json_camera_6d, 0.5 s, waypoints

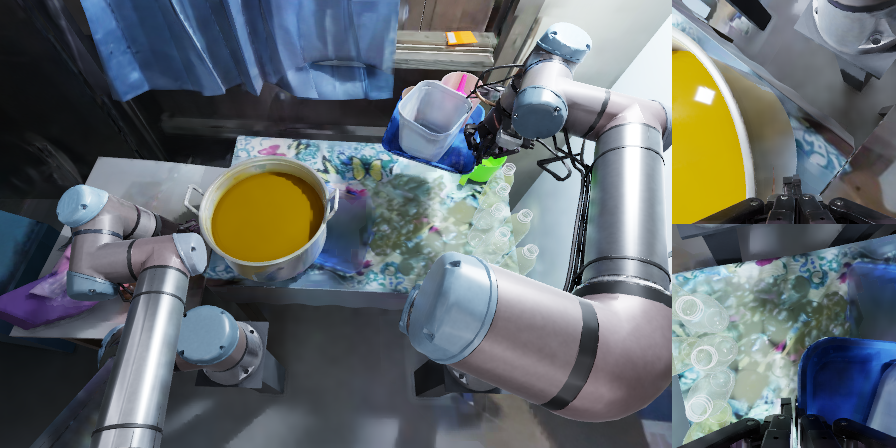R 332 -155 853, -13 45 89, -94 -35 4, 5. L -344 58 895, 32 29 90, -76 64 6, 1. Camera 969, -2 -50 -87
{"right": {"position": [0.332, -0.155, 0.853], "rotation": [-0.323, 0.826, -0.462, -0.938, -0.346, 0.039], "gripper": 0.005}, "left": {"position": [-0.344, 0.058, 0.895], "rotation": [0.564, 0.708, -0.425, -0.762, 0.644, 0.063], "gripper": 0.001}}

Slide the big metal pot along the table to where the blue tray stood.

{"right": {"position": [0.332, -0.155, 0.853], "rotation": [-0.324, 0.826, -0.462, -0.938, -0.346, 0.039], "gripper": 0.000}, "left": {"position": [-0.333, 0.052, 0.901], "rotation": [0.561, 0.710, -0.425, -0.765, 0.641, 0.063], "gripper": 0.000}}
